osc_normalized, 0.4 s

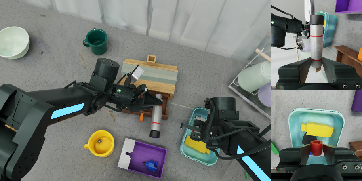R 410 -173 56, 20 4 -98, 6 100 5, 29. L 448 -8 129, 12 -93 -35, -2 35 -94, 28. Camera 210 0 780, 38 9 -92, 24 -97 0

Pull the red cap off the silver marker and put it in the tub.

[-0.001, 0.001, -0.057, 0.000, 0.000, 0.000, 1.00, 0.000, 0.000, 0.000, 0.000, 0.000, 0.000, 1.00]
